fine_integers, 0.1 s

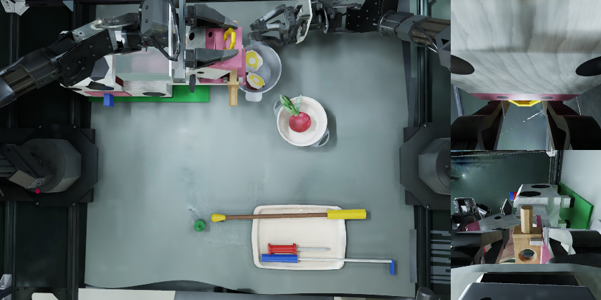R 289 -20 133, -10 99 4, -3 4 -100, 42. L 224 22 269, -1 -100 -9, 100 -1 -1, 39. Camera 9 3 859, 3 5 -100, 0 -100 -5
28872,-1973,13316,-15303,-609,971,4164,22394,2202,26935,12791,12825,-11814,3941

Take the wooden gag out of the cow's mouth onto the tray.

28660,-109,13359,-15436,-617,1010,4246,22394,2223,26957,12775,12823,-11820,3309
